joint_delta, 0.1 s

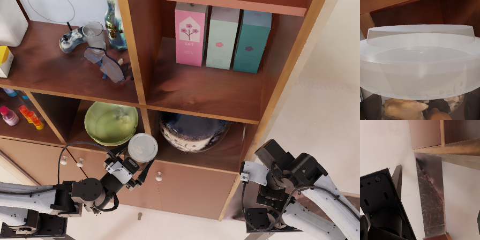R joints 41 40 51 -88 0 -35, 76 -333 151, 16 15 -98, 96 -26 12, 98. L joints -90 74 44 26 -50 12, 130 29 286, 77 -64 -4, -63 -73 -26, 75. Camera -243 -73 1215, 45 -1 -89, -2 -100 0

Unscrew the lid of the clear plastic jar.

R569499457501507641501 L480557467543500492459
